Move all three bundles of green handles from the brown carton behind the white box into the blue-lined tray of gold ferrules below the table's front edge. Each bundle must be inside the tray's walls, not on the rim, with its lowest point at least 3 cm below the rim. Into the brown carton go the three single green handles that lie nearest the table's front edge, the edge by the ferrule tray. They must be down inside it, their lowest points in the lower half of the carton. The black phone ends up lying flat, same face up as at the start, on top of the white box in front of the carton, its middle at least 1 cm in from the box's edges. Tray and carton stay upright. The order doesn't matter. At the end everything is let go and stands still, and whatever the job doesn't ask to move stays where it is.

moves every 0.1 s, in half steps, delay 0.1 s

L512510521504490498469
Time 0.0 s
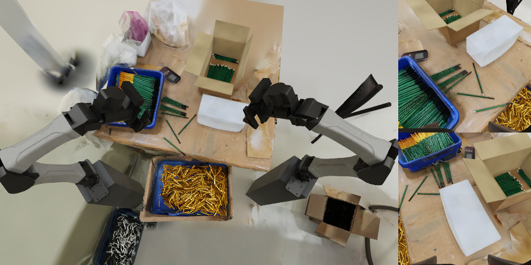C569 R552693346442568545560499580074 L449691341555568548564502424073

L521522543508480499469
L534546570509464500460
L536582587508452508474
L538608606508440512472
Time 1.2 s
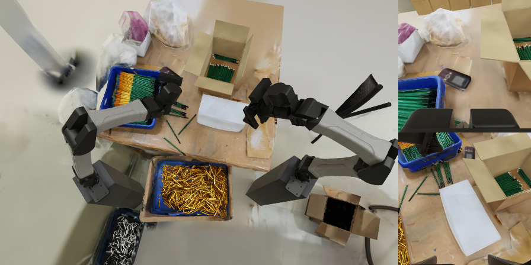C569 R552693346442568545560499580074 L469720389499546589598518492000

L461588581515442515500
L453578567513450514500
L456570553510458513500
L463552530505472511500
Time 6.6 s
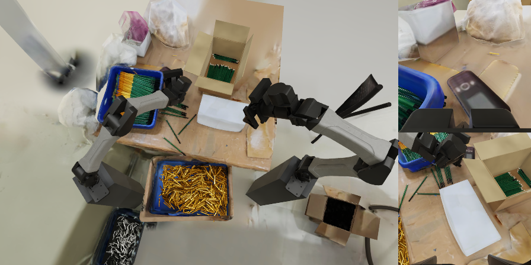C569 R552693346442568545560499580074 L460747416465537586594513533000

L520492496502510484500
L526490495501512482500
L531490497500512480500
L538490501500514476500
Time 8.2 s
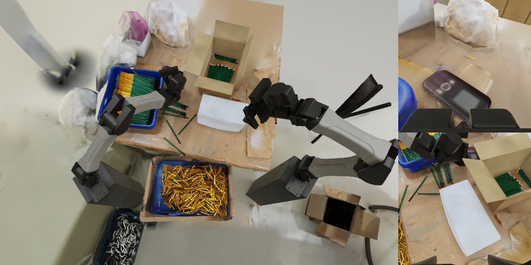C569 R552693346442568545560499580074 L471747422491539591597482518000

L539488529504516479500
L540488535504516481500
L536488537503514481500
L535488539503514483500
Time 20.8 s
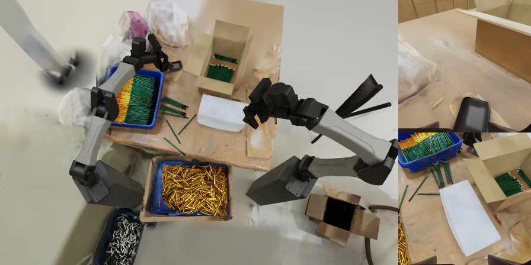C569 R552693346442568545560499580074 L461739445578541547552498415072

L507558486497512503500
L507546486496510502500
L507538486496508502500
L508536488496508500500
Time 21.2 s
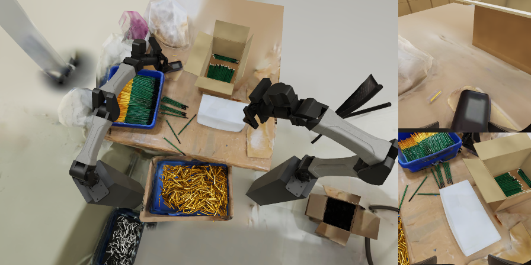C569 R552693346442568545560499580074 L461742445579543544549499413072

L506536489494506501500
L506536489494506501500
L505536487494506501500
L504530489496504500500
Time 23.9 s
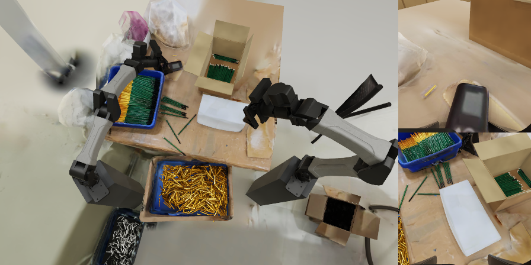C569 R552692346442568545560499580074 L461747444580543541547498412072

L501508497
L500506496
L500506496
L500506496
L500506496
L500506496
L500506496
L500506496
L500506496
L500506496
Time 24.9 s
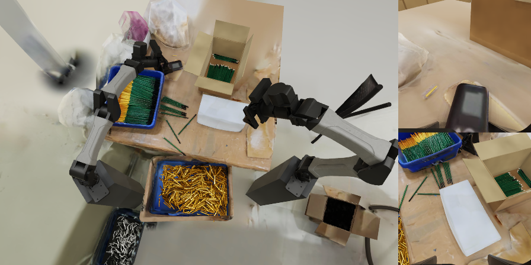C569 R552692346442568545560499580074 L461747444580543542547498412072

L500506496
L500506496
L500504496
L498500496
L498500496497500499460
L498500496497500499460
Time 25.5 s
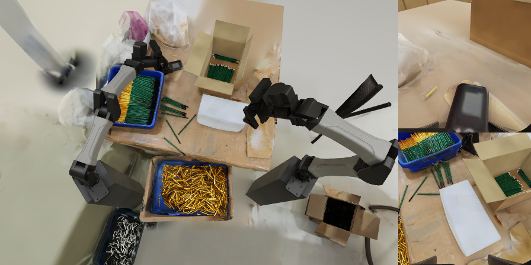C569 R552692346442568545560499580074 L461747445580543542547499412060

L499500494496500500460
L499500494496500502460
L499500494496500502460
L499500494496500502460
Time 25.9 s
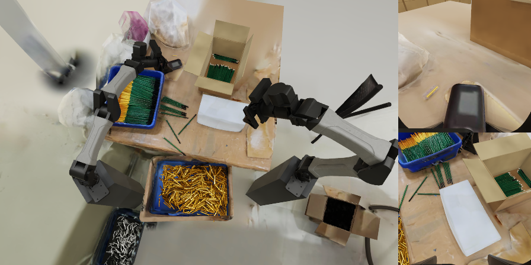C569 R552692346442568545560499580074 L461747445580542542547499412059

L498490501498498501490
L496478506500494500490
L494464516504492498490
L492456521505488498490
L492432526509486496490
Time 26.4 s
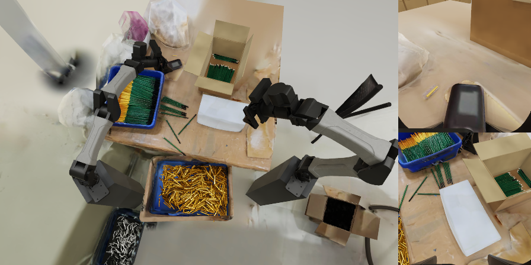C569 R552692346442568545560499580074 L461747444580543542548498412059

L493414529514484496490
L497386523519488494490
L503358516525494493490
L508334508529498491490
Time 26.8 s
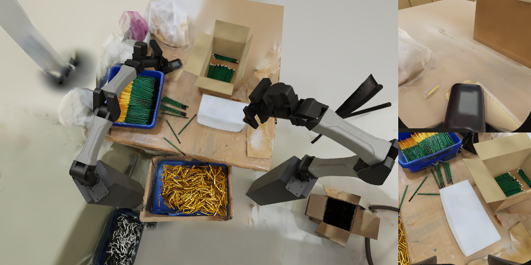C569 R552692346442568545560499580074 L460747444577545545552497415058

L512310508535502489490
L512312517536502488490
L514318522538504487490
L514336522536504488490
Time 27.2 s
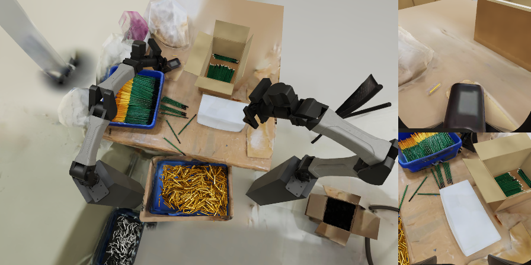C569 R552692346442568545560499580074 L459741443576545547553498415058

L513356518532504488490
L514366516528504490490
L514366516528504490490
L512366517528504490490
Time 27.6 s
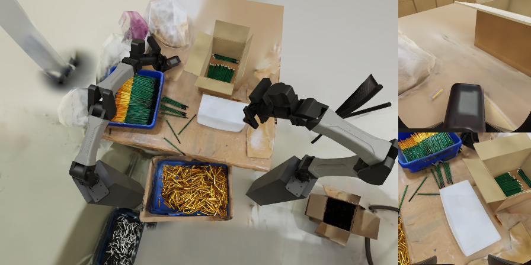C569 R552692346442568545560499580074 L459738444577543548553499415058

L513380514526504490490
L510410509519502494490
L508450503509502496490
L506492499
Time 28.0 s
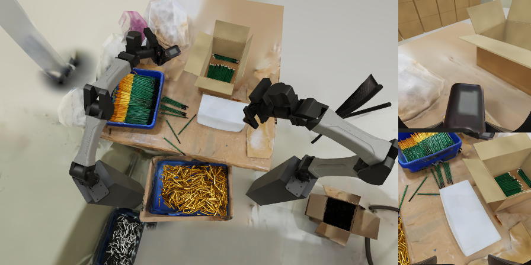C569 R552692346442568545560499580074 L461720446578533552553508416058

L504522498
L501530497495502502490
L499530498
L500528500
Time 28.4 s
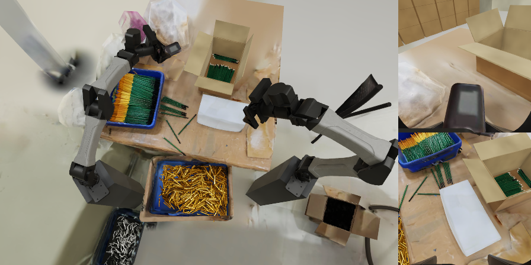C569 R552692346442568545560499580074 L461719446579532552552508415058

L500528500
L498528501
L498532501
L498530501
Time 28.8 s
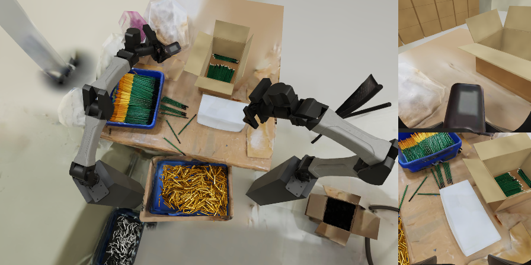C569 R552692346442568545560499580074 L461719446579533552552508415058

L498528501
L498520501
L500508500
hold
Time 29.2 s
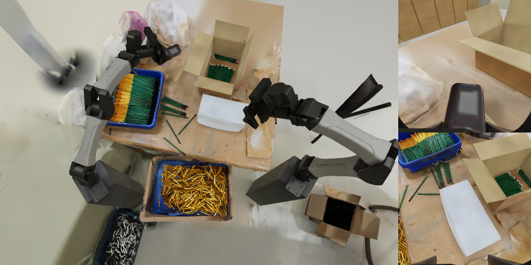C569 R552692346442568545560499580074 L461723446579534551552507415058

L498496501
L500496500
L500496500
hold
L500496500
L500496500
L500496500
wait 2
L497480493
L495464485499500498490
L493450479
L492430473499502498490
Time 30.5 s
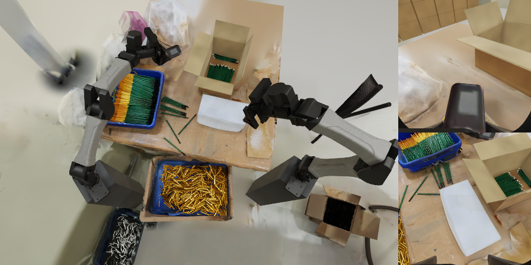C569 R552692346442568545560499580074 L461725445579536550552506415058

L491396465501504497490
L491368460504504494490
L490342443506506493490
L491332425506508493490
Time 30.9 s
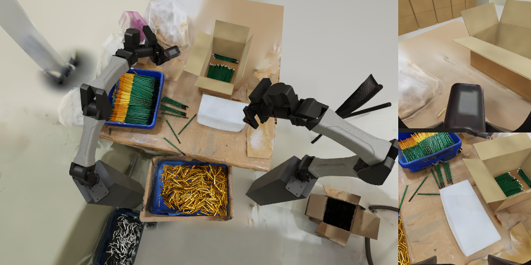C569 R552692346442568545560499580074 L460715440579538548550503414058

L498338402501508493490
L509350387501508493490
L527378368499510494490
L543406356496510495490
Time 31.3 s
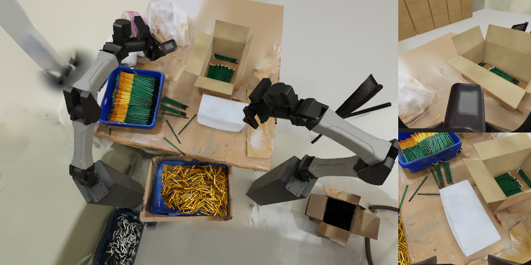C569 R552692346442568545560499580074 L460693426582536545547503412058

L557438352495508498490
L563458356495506498490
L564476364
L563488371496498500490
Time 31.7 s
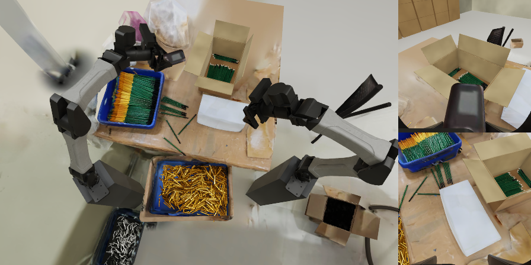C569 R552692346442568545560499580074 L473687401586536537539501408058

L564498378495496502490
L563506382495494504490
L568516391497492503490
L569524399497490503490
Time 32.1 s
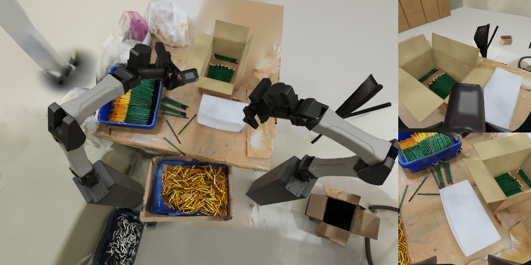C569 R552692346442568545560499580074 L488690380586539531534500406058

L573538413497488503490
L573552424495488504490
L571566449495486504490
L571590468492486508490
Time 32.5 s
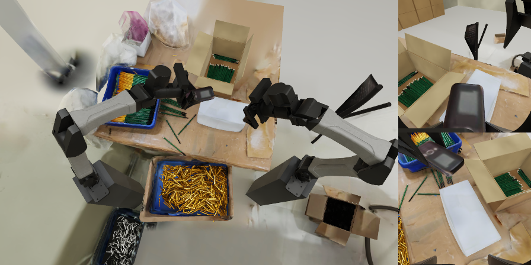C569 R552692346442568545560499580074 L504692363588538530532502405058

L557612494490484511490
L543608514491486510490
L522558521495486504490
L509510520499488498490
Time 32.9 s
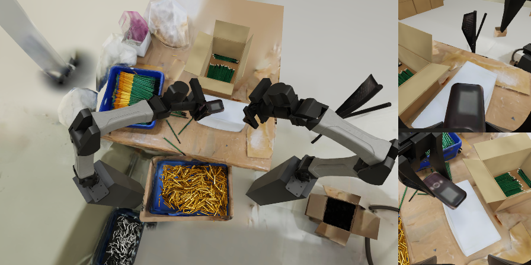C569 R552692346442568545560499580074 L512712361583547530534499406058

L505480517504490494490
L506474513504494494490
L505480511502494495490
L503484507502496495490
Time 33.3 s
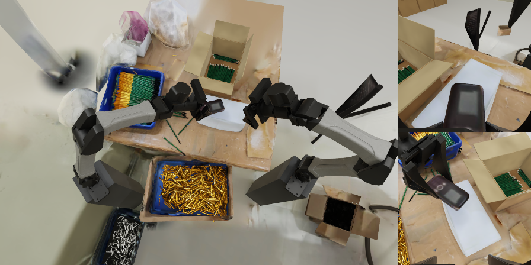C569 R552692346442568545560499580074 L513711362583545532536500407058

L500492504
hold
hold
hold
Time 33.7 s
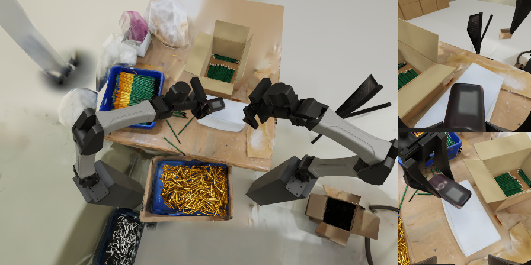C569 R552692346442568545560499580074 L513709363583543534538500407058

L511510506
L525520511
L538530516
L545544517
L541554513
L535554511
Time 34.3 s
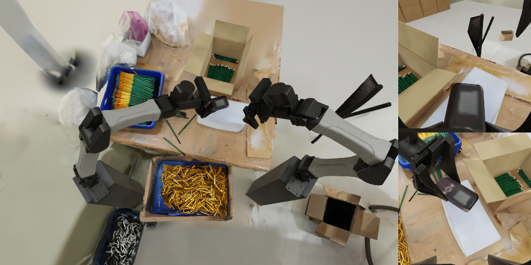C569 R552692346442568545560499580074 L518712366584542534538500407058

L525544506
L515534504
L509528500
L508528499
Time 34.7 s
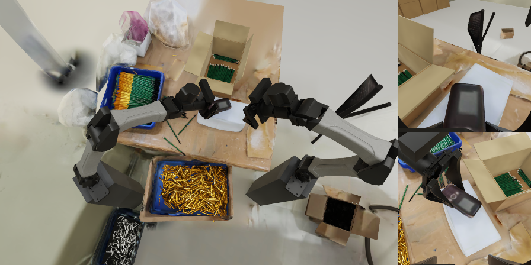C569 R552692346442568545560499580074 L522717367584542534538500407058

L505536498
L503548497496500506490
L500550496495500509490
L499546494495500509490
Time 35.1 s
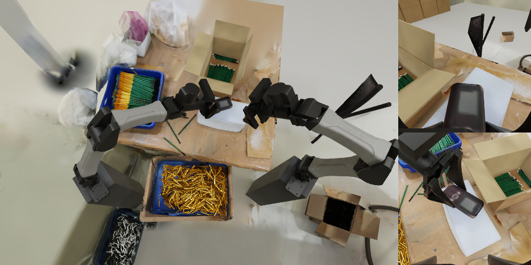C569 R552692346442568545560499580074 L522716368584541535538500408058

L499540494496500506490
L499536494496500506490
L499536494496500506490
L498536495496502506490
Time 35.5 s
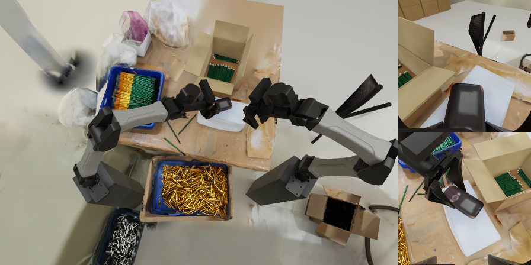C569 R552692346442568545560499580074 L522718368584542535539500408058

L498532495496502506490
L498526495
L498516495
L498510495
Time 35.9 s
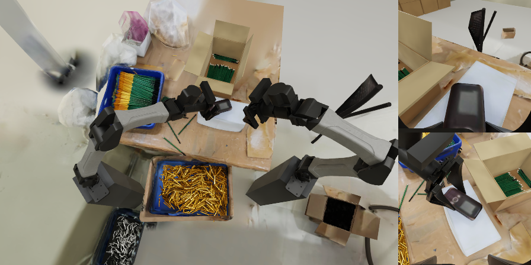C569 R552692346442568545560499580074 L522721367583543535538500408058

L497508497
L497508497
L497508497
L497508497
L497506499
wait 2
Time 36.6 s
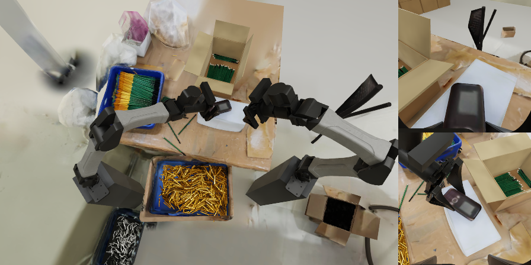C569 R552692346442568545560499580074 L522722367583544534538500408058

hold
L500500500500500500516
L500500500500500500516
L500500500500500500515
hold
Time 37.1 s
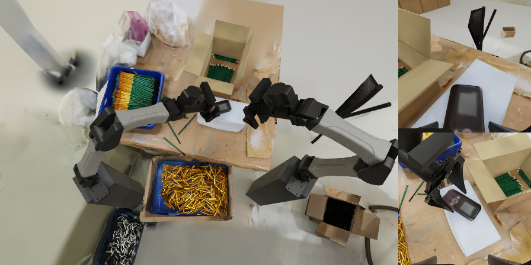C569 R552692346442568545560499580074 L522722367583544534538500408075

hold
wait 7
L500486500
L498474501
L500456500
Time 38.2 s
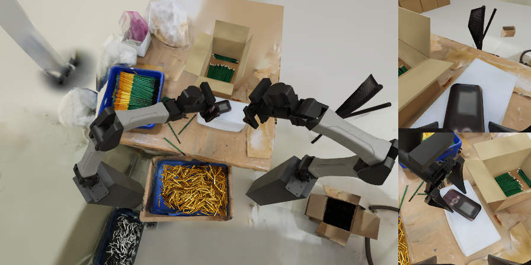C569 R552692346442568545560499580074 L522723367582546534538500408074

L503434503
L501406502504500494500
L498378501505500491500
L482354495508496488500
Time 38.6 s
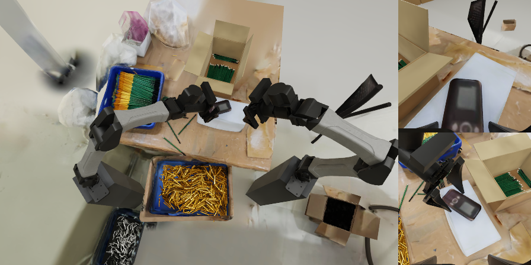C569 R552692346442568545560499580074 L520723365579552532538498408074

L467330490511492484500
L437320482512486484500
L408334471510482487500
R483494521500508500500 L376372463506476493500
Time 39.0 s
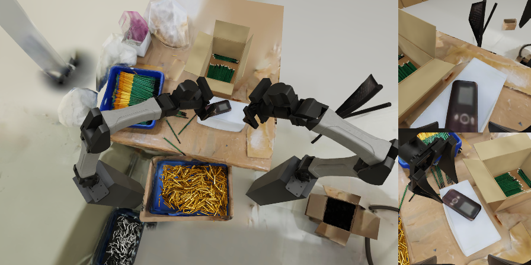C569 R552692346442568545560499580074 L512706362579551535541499409074

R466490541500516500500 L361408463502472499500
R442484572501528502500 L347432467499468503500
R430480594503538503500 L340438475499464503500
R431480605504544505500 L335436479500464500500
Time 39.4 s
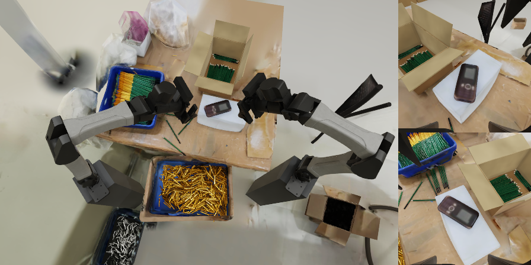C569 R545691355446568549567499574074 L489698352571556542551499414074

R434480608504548505500 L330434488502462499500
R445484608504548505500 L328438493502460499500
R454490608503548503500 L330446492500460500500
R467502602503548501500 L331452490500462500500
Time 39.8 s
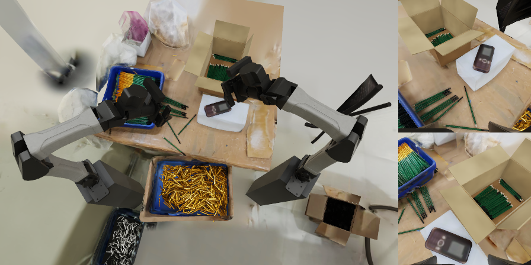C569 R533688371456566561580498559074 L462692348560561551565500424074

R475506605503548503500 L333458489500464500500
R485512605503546503500 L335460488500464500500
R489514603503546503500 L337462487498466501500
R496518600503544501500 L352466487498470501500
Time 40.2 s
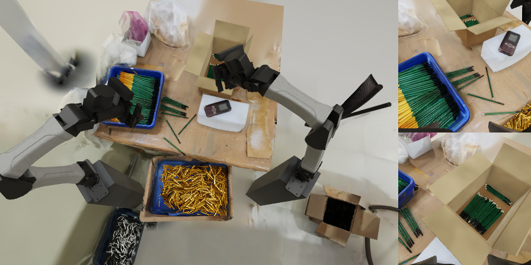C569 R528689386470565570591498541074 L434688345546566559579500438074

R499522597503542503500 L371470485499476498500
R505526590503538503500 L401474485501484497500
R510530585503536501500 L421474485504490498500
R513530578503534501500 L456478489
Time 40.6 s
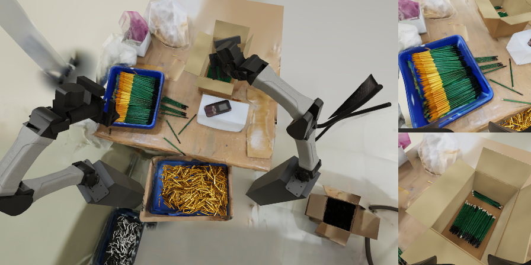C569 R528692400482564575597498524074 L414686343535570563587499451074

R515532572503530503500 L482478493507504497500
R513526549503522501500 L496478495507506497500
R510520528500514500500 L496478495507504497500
R507514515500510500500 L494478496507500497500
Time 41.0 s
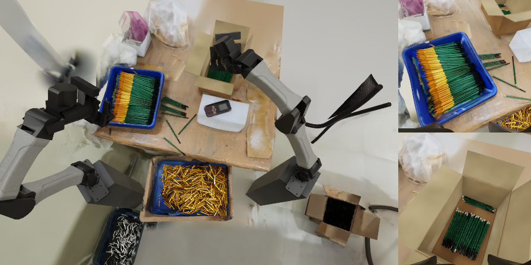C569 R529694407490563577599498514074 L413686342536570562587499450074

R502512510500506500500 L492478497507500497500
R502516510 L495480498507500497500
R502516510 L497482499505500498500
R503516507 L500486500
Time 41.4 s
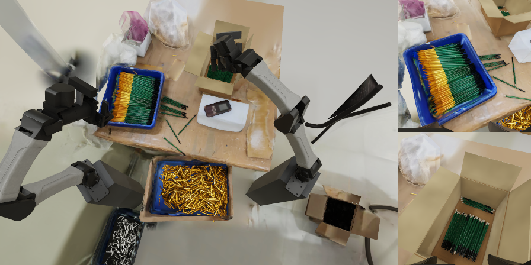C569 R529694408491562578599499513074 L412685342537568563587499450074

R504514505 L499488503
R504508505 L499490503
R503504503 L501494502
hold
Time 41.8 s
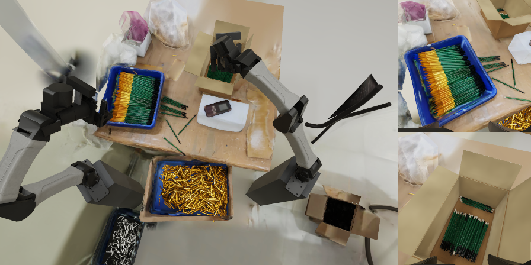C569 R529696409492563578599498511074 L412684342537567564587499450074

hold
hold
hold
hold
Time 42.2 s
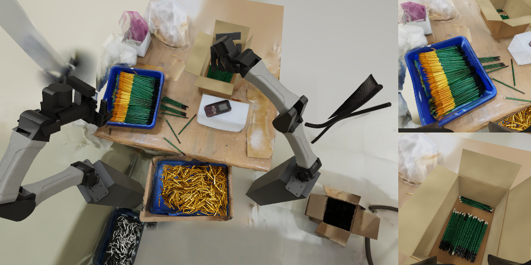C569 R529696409492563578599498511074 L412683342537567564587499450074

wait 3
R488512518503502507500
R478526538508504512500
R470556560507506516500
R473592567502506514500
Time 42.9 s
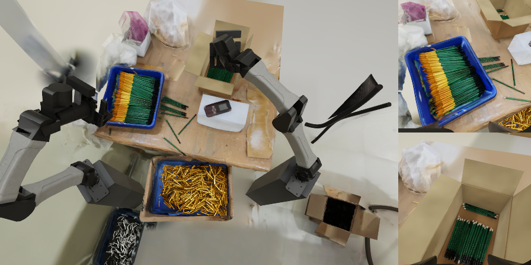C569 R526694415488555583599507510074 L412683342537567564587499450074

R485626559495508509500
R493638547489506505500
R501630528486506502500
R503614516485506500500
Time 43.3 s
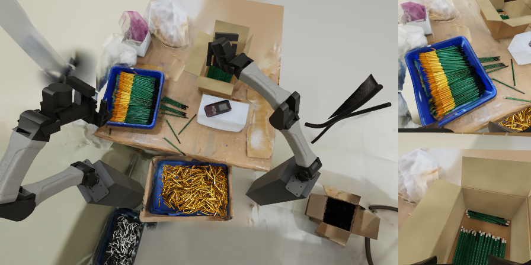C569 R524711425490555583599511504074 L412683342537567564587499450074

R508600508484506498500
R511594504483506497500
R513588501482506495500
R514580498482506495500
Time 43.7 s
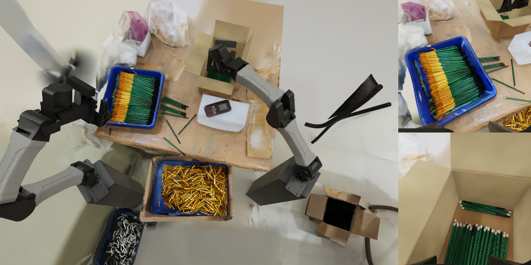C569 R527725426496562579600508499074 L412683342537567564587499450074

R510564502485506496500
R508550503488506499500
R503542507492504501500
R502544505494504501500
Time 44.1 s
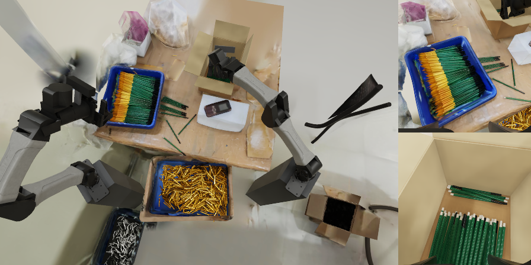C569 R530736426502568574600503495074 L412683342537567564587499450074

R501538506
R499536503
R499530503
R498530501
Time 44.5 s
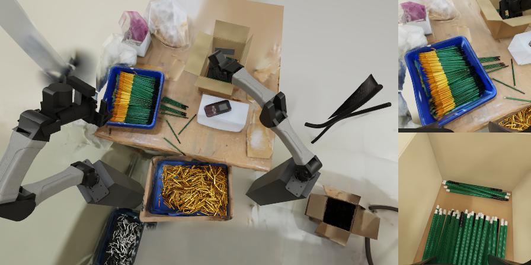C569 R529739428502567574600505493074 L412683342537567564587499450074

R504536494493498499500
R506528493493498499500
R502522495
R502522495
